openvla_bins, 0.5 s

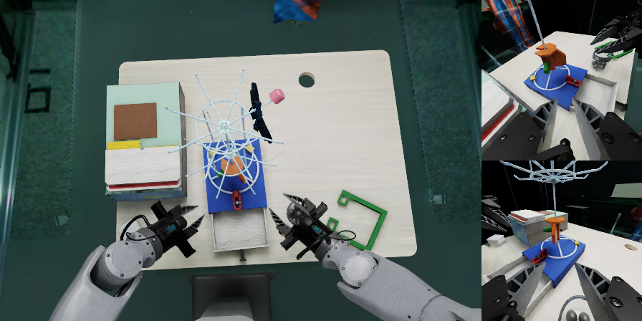R 95 106 1047, -63 -57 53, 73 -67 16, 48. L -106 128 1033, 57 -35 75, 60 80 -8, 24. Camera 1163, 0 -23 -97

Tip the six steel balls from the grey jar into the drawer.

148 140 126 126 128 127 181 117 150 126 121 132 135 77
